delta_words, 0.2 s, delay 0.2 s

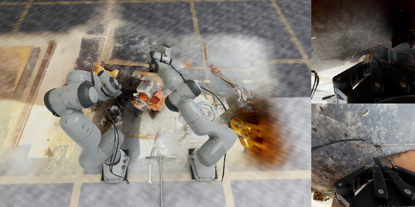R -35 1197 848, -32 91 -25, 86 17 -48, 0. L -205 1162 635, 49 87 -9, 37 -11 92, 0. Camera 1232, -1 89 46, 100 1 0

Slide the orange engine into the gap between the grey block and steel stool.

R left 4 near 13 tipnear 1 ccw 1 L right 12 up 3 near 4 ccw 1 tipright 1
